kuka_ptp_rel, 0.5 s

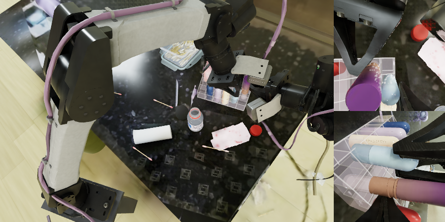R joints 18 117 48 38 -42 -110, 395 -64 67, 40 83 -39, 19 34 92, 0. L joints -35 132 111 -57 25 60, 363 -27 84, -9 -45 -89, -99 14 3, 19. Camera 52 -1 554, 39 26 -88, 28 -95 -15

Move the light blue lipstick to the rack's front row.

R: PTP_REL {A1 -0.04, A2 0.03, A3 0.07, A4 -0.06, A5 -0.03, A6 -0.03}
L: PTP_REL {A1 -0.08, A2 0.36, A3 -1.23, A4 2.35, A5 -0.09, A6 -0.01}
L: GRIP(6.1)
